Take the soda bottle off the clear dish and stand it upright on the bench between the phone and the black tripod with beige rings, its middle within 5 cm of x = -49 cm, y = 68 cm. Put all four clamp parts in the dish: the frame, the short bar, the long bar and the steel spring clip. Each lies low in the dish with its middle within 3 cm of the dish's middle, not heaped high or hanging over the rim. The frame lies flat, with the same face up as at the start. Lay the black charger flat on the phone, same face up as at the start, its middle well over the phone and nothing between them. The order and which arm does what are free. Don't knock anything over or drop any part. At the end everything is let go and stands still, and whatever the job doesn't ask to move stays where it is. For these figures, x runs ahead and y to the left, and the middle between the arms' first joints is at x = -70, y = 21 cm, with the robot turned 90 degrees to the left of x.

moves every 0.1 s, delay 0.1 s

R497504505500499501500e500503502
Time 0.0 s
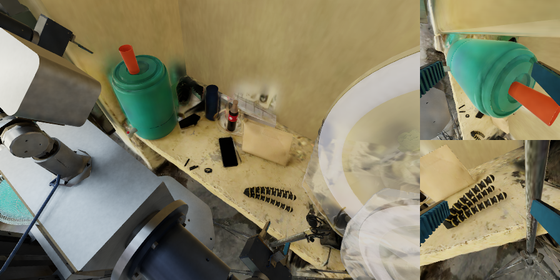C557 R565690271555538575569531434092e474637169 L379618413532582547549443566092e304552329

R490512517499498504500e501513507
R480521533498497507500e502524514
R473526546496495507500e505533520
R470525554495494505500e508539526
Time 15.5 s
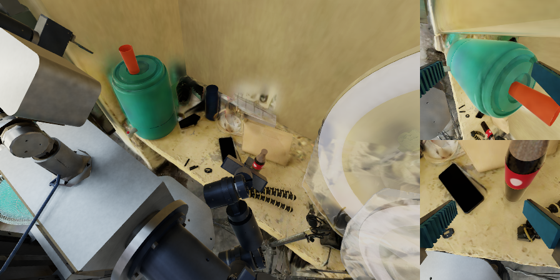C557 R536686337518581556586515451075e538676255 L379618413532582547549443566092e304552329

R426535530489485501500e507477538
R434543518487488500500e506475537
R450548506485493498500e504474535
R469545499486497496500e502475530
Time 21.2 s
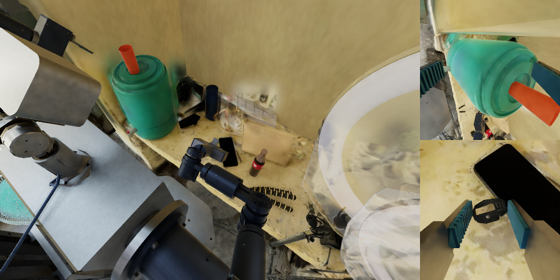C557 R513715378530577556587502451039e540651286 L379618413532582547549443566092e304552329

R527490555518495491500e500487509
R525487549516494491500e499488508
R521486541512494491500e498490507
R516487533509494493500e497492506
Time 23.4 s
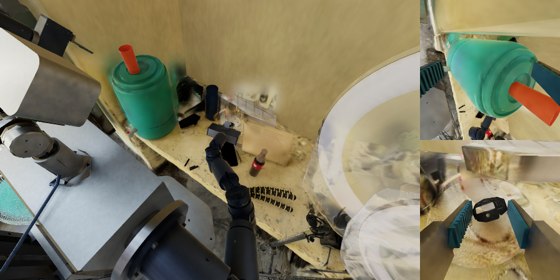C557 R531715414533546582593499463039e525650290 L379618413532582547549443566092e304552329

R500501500500500500507
hold
hold
hold
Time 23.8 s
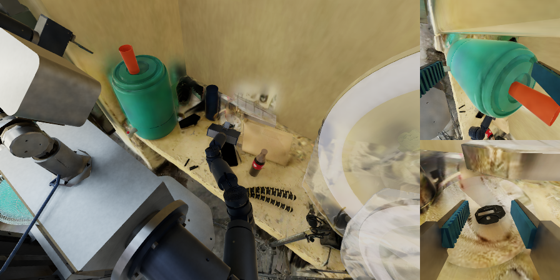C557 R531716415533546582593500463047e524650290 L379618413532582547549443566092e304552329

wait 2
R499495498
R497490495
R499487494
R500488494
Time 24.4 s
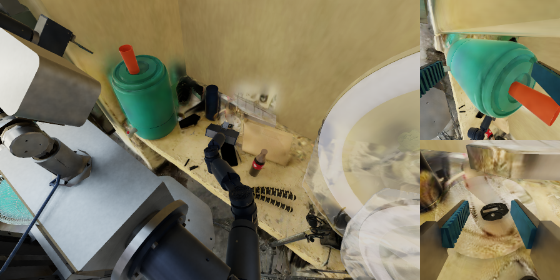C557 R529714413532547582593500464047e528649290 L379618413532582547549443566092e304552329

R499488495
R499488495
R500493497e506503496
R501498499e501505497
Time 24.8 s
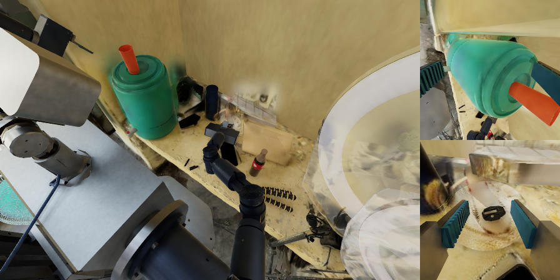C557 R528709411532547582593500464047e535647290 L379618413532582547549443566092e304552329

hold
hold
hold
R498500498499500501500e500501500
R490501492e501504497
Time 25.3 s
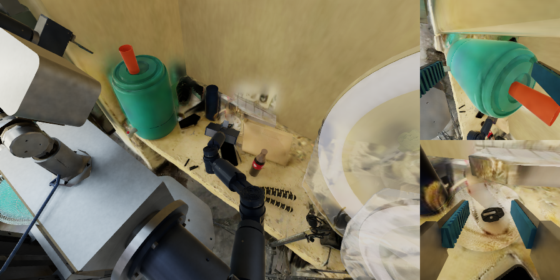C557 R528709411532547582593500464047e535649289 L379618413532582547549443566092e304552329

R481501485497500502500e500508494
R474498479495500502500e500512491
R472491473495501503500e500515488
R475484468495502504500e501519485
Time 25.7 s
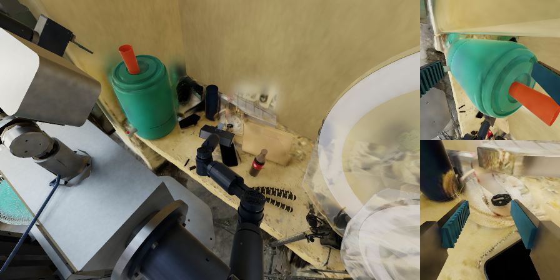C557 R520708403531552580593500464047e535652286 L379618413532582547549443566092e304552329

R484476465495503505500e501521482
R496470463495504505500e500522479
R510468459495505505500e499523477
R523469455494507506500e499523476
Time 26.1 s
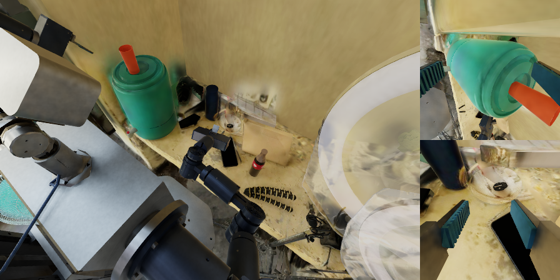C557 R515696388531560574592502460047e535661279 L379618413532582547549443566092e304552329

R533474452494508506500e497521477
R538479451494508506500e496519477
R539486452493507505500e496516479
R534492457494506504500e496513483
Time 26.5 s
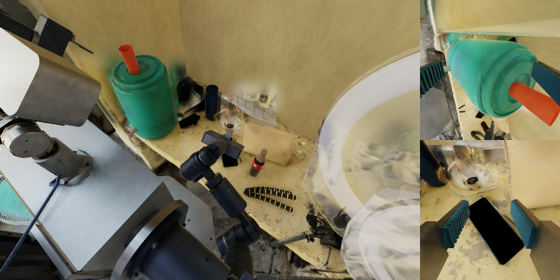C557 R529685368533568565587505451047e534669269 L379618413532582547549443566092e304552329

R526496466496505504500e497510486
R515499479498503502500e498506492
R505500492e499502497
hold
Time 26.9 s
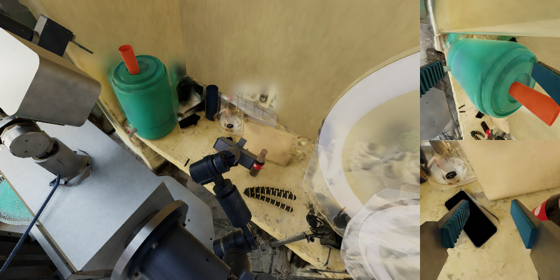C557 R538683357534573559584506445047e533673264 L379618413532582547549443566092e304552329

hold
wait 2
R498498498e496502499
R493491491503498502500e484507492
R490483481507498503500e470514481
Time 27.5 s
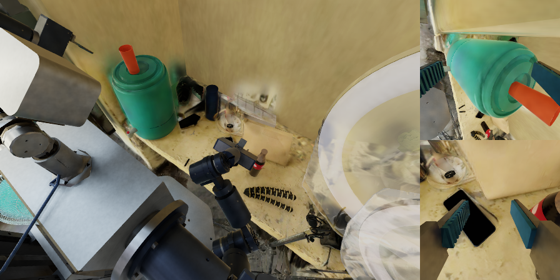C557 R538682355534572560584506446047e531674263 L379618413532582547549443566092e304552329

R494479470508500504500e458516474
R505480457507504505500e450513469
R519486444506508505500e447509466
R528496434503512505500e448504464
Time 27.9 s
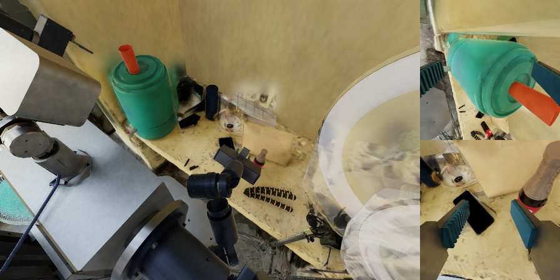C557 R539673341532567567583515446047e514679252 L379618413532582547549443566092e304552329

R529505431500514505500e453499469
R524509439498512504500e463496476
R515507461498508502500e478496486
R505503485499503501500e492498496
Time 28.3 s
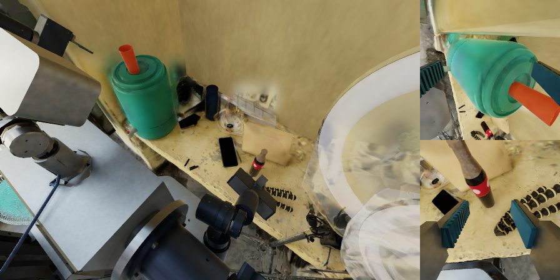C557 R550674315539569561571520433047e497680240 L379618413532582547549443566092e304552329

R500501497
hold
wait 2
L501493501501499499500e499502499
L503475501503498495500e495507495
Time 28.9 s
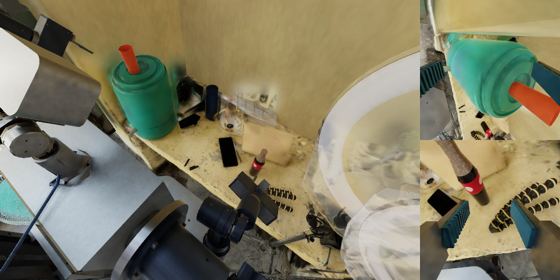C557 R551675313540569560570519432047e495679239 L379618413532582547549443566092e304553329

L505451499505496490500e489514490
L506429493507494485500e485520487
L504412479508495481500e482527486
L499402460509497477500e480534485
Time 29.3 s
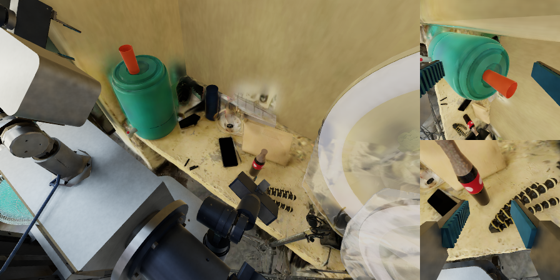C557 R551675313540569560570519432047e495679239 L381594411542572556534431564092e299560325

L491400438508500474500e479539485
L481408417508504474500e480543488
L471424400508509475500e481545492
L462446389508513477500e483547495
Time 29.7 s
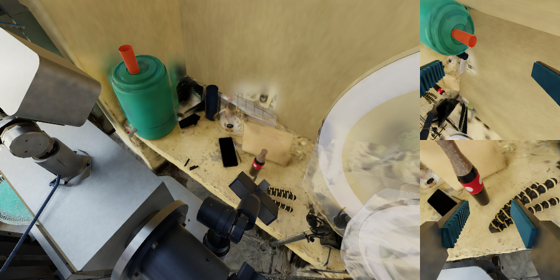C557 R551675313540569560570519432047e495679239 L376554382565544562505416554092e291576319

L455471386508515480500e486546498
L451493393508515484500e489543501
L452510408509515489500e492537504
L459520427509513493500e494531505
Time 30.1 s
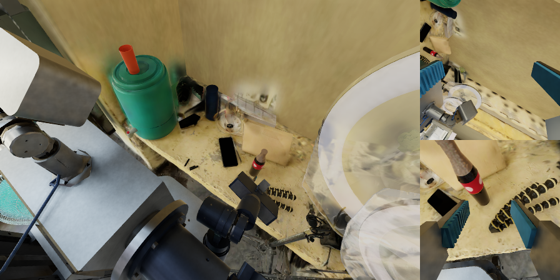C557 R551675313540569560570519432047e495679239 L358543336585517549491411545092e285594318

L469522449507509495500e496523504
L482515472504505497500e498513503
L493506490e499504501
L499501498
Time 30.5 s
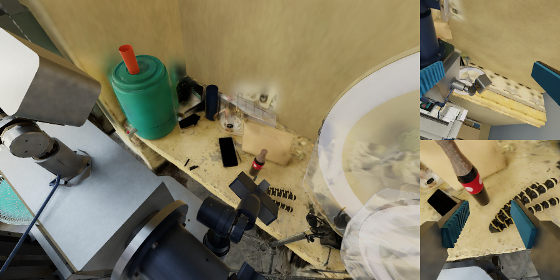C557 R551675313540569560570519432047e495679239 L347550317591507540490408538092e283603320

hold
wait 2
L499499499e500499499
L496495496502500498500e501500496
L492489491504499496500e503501491
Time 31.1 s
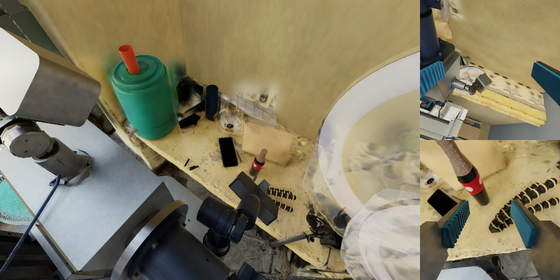C557 R551675313540569560570519432047e495679239 L346550317592506540489408538092e283603319

L488484486507499494500e505502485
L484481482509498492500e507504481
L479479477510497490500e509505478
L475478472512496488500e511506475
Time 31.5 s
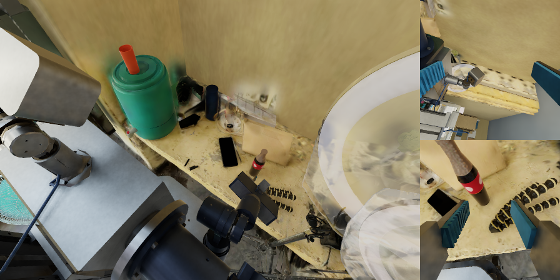C557 R551675313540569560570519432047e495679239 L340543310591493541480406527092e286604313

L471479467514495486500e513508472
L468482462515494485500e516510470
L465486458516493485500e519511468
L463491453518492484500e522512468
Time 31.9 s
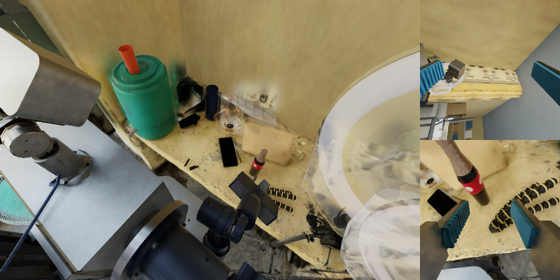C557 R551675313540569560570519432047e495679239 L328534295583466543460408505092e292607301

L462498449519492482500e524516469
L461506446519491482500e527517469
L462514444520490482500e529516470
L466522443520489481500e531518472
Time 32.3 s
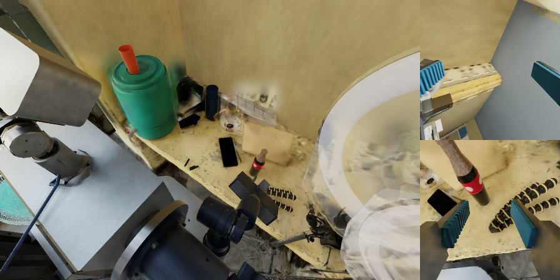C557 R551675313540569560570519432047e495679239 L311534273565434538440425474092e303613288

L468530443519489481500e533518475
L472538444519488481500e533516477
L478543448518488482500e533518480
L483548451518489483500e533518483
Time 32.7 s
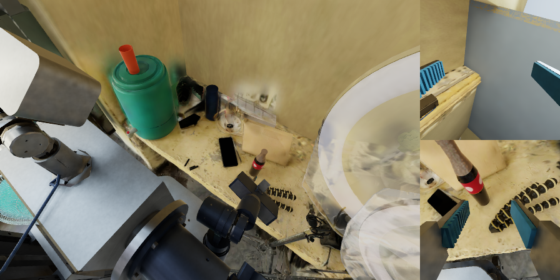C557 R551675313540569560570519432047e495679239 L298547249538411524430455444092e317620278

L488550456516489484500e534517484
L493550462515490485500e532517487
L497549466514491486500e532512489
L501544473512493488500e528510491
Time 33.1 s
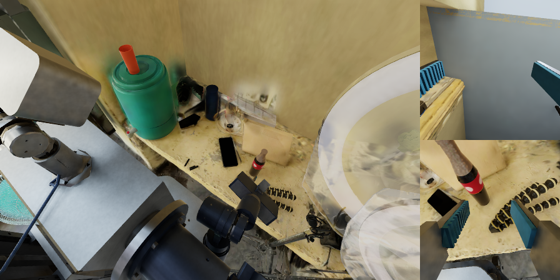C557 R551675313540569560570519432047e495679239 L293568231514401505434487426092e330627272

L502539479510493489500e524509494
L503532484508495491500e519507496
L503523489505496494500e512505498
L502513494503498497500e506503499
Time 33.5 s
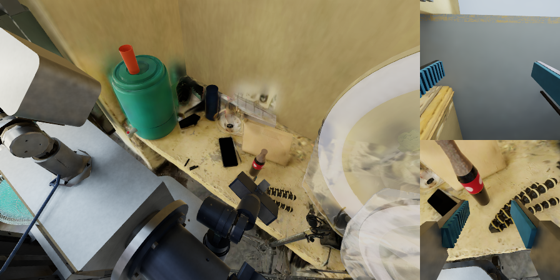C557 R551675313540569560570519432047e495679239 L294583223500400491440507420092e339630270

L500505498e503501499
hold
hold
hold
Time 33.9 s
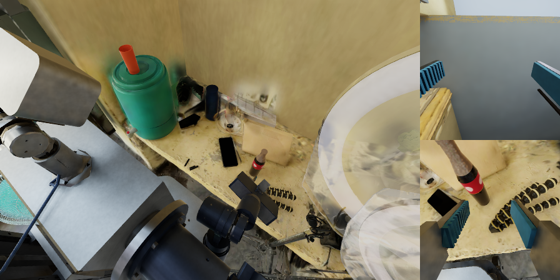C557 R551675313540569560570519432047e495679239 L294585222498401489441510420092e340631270

hold
L499505499501499499500e501501500
L494520497504498495500e503505501
L488540494509496490500e507509502
L485560492513494485500e510513503
L486579493516493481500e512516504
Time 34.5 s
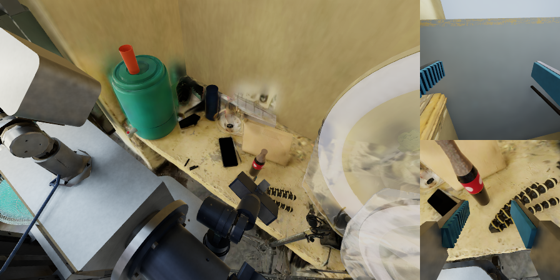C557 R551675313540569560570519432047e495679239 L291597220489403480447523419092e342634270

L489596497518492476500e513518505
L496612503520490471500e516519506
L508624511520489467500e518521508
L522630520520489463500e518521509
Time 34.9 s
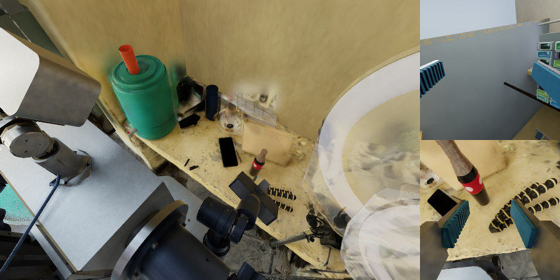C557 R551675313540569560570519432047e495679239 L287640220459423451475561425092e348641273

L536631531519489460500e519520509
L551626541518490458500e519519511
L564617549517492457500e519518511
L574603555516494458500e518516511
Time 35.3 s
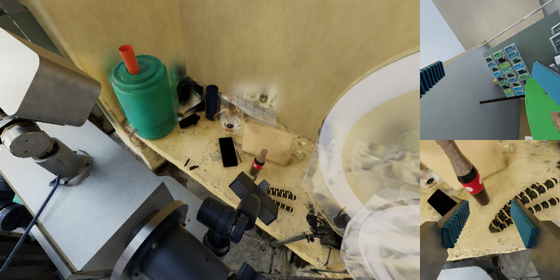C557 R551675313540569560570519432047e495679239 L304695234437473427530578445092e356650277

L579586558514496459500e517515511
L579567557512498462500e515513510
L573550553511500467500e513511509
L562534544509501473500e511508508
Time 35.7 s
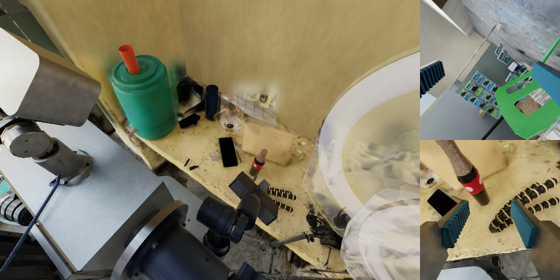C557 R551675313540569560570519432047e495679239 L336729258440525424573556462092e362655281

L547521533506501480500e508506506
L527511519503500489500e505504504
L510504507501500496500e502502502
L502501502
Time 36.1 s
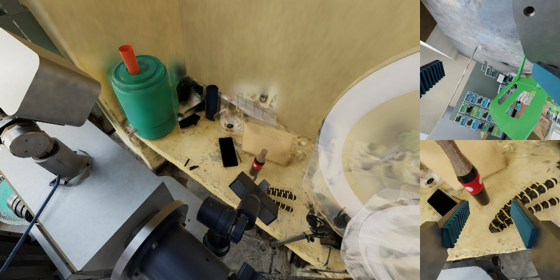C557 R551675313540569560570519432047e495679239 L352737270449545427585540465092e365658283

hold
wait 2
L513505511503499497500e504502502
L547517541512498488500e513509510
L591522580522498477500e524517520
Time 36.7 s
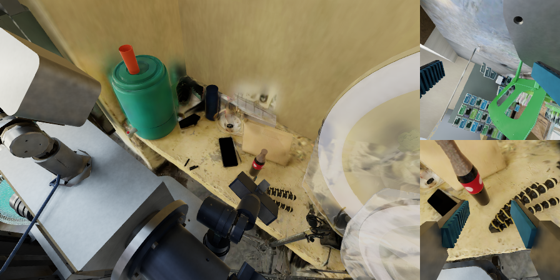C557 R551675313540569560570519432047e495679239 L357739275452551429587537467092e367659285

L626511612529497468500e534522530
L580501571518498479500e523513520
L587482577520498476500e525511522
L626452612530497464500e538513534
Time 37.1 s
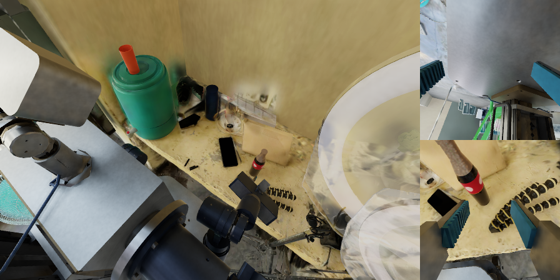C557 R551675313540569560570519432047e495679239 L398742312480585451597511479092e378665294

L584462574520498475500e527508524
L571448563518498476500e524505522
L587419576523498469500e532504530
L577413566522499470500e531501528
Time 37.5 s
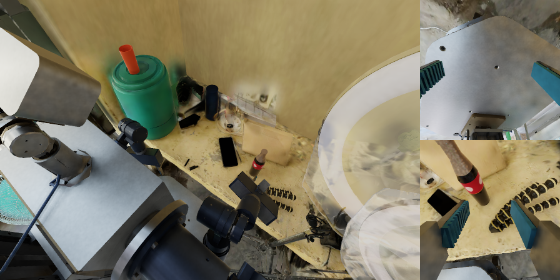C557 R551675313540569560570519432047e495679239 L436721347520597483595477480092e389669305

L543443537514500481500e518499517
L515478513505500493500e506500506
L502496502
hold
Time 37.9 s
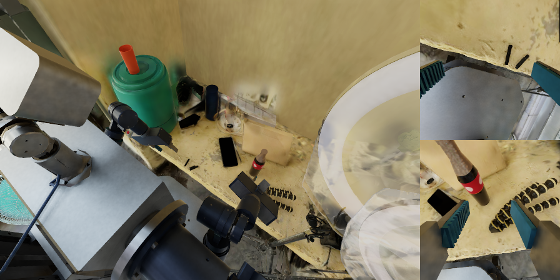C557 R551675313540569560570519432047e495679239 L452701361542591499588460476092e396669312

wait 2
L503501499e500500501
L510502495500501502500e501501503
L517505491501503504500e503502507
L523507488503505506500e504502511
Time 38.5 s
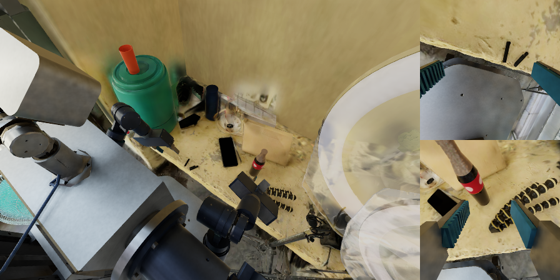C557 R551675313540569560570519432047e495679239 L455702359540592498589461474092e397669313

L526510486504505507500e505503514
L525512487507505509500e505503516
L523514489510505510500e506503518
L519515493513504510500e506503518
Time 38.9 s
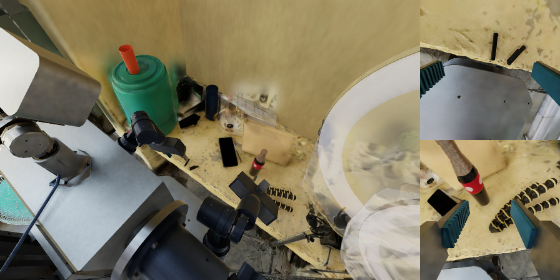C557 R551675313540569560570519432047e495679239 L466707353528596502591474466092e399670318

L514515498514504509500e505502518
L511513503514503507500e505502516
L508511506514502506500e504501514
L505508506512501504500e504500511
